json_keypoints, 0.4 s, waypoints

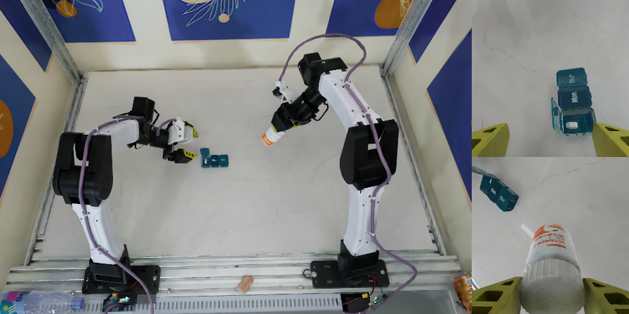R 391 -144 142, -5 50 -86, 52 -73 -45, 40. L 373 114 85, 7 -85 -52, -99 2 -16, 58. Camera -178 -11 956, 50 0 -86, -2 -100 -2
{"right": {"points": [396.8, -204.4, 245.7, 375.2, -122.0, 155.9, 406.3, -165.9, 128.5]}, "left": {"points": [365.1, 216.7, 147.0, 334.6, 115.1, 78.5, 412.0, 113.8, 90.9]}}

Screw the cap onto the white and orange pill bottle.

{"right": {"points": [392.7, -204.6, 231.8, 382.4, -191.0, 112.6, 394.6, -206.8, 111.4]}, "left": {"points": [358.6, 229.4, 137.8, 320.9, 129.6, 70.5, 398.6, 131.2, 69.6]}}
